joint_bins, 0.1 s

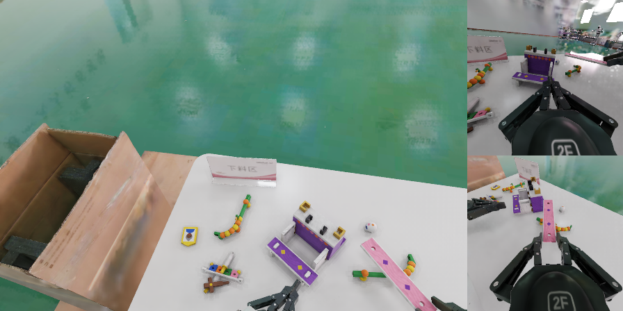R joints 23 -36 -28 73 -48 -37 -9, 420 -211 96, 59 58 -57, 70 -72 -1, 36. L joints -11 83 29 -39 -8 53 86, 405 32 63, 90 -39 -17, -37 -92 14, 0. Camera 226 41 719, 59 27 -76, 29 -95 -12

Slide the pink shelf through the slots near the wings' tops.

143 120 122 103 123 103 114 43 128 128 128 128 128 128 128 0
